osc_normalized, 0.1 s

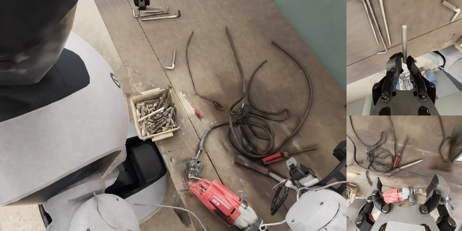R 460 -348 220, 55 14 -82, 26 -97 1, 120. L 327 426 110, -11 -22 -97, -26 -94 24, 10. Camera 145 -233 775, 14 30 -94, 91 -42 0

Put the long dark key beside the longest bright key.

[0.000, 0.000, 0.000, 0.000, 0.000, 0.000, -1.00, 0.021, 0.055, -0.001, -0.007, -0.008, -0.032, 1.00]
